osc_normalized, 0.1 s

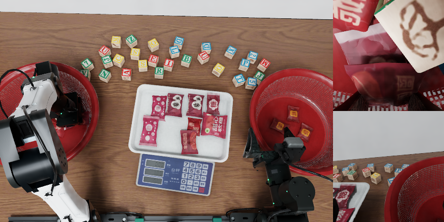R 240 -237 186, 100 6 -7, 5 -100 -9, 100. L 335 319 22, 2 -19 -98, 99 12 0, 38. Camera 27 70 913, 35 -4 -94, -1 -100 4

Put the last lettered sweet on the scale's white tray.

[0.000, 0.000, 0.000, 0.000, 0.000, 0.000, -1.00, -0.013, 0.022, 0.125, 0.035, -0.009, -0.121, 0.30]
